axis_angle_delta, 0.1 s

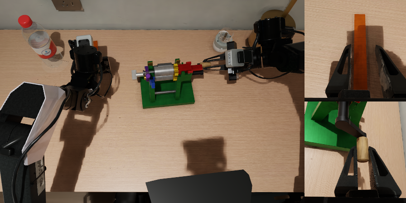R 429 -146 95, 23 86 -46, 90 -2 43, 15. L 536 197 36, 85 2 -53, 3 -100 0, 32. Camera 100 56 683, 37 -4 -93, -12 -99 0

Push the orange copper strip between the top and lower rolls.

right position: 0.0 0.0 0.0; gripper: 1.0
left position: 0.5 0.3 -1.4; rotation: 0.36 0.49 0.80 0.3; gripper: 3.2
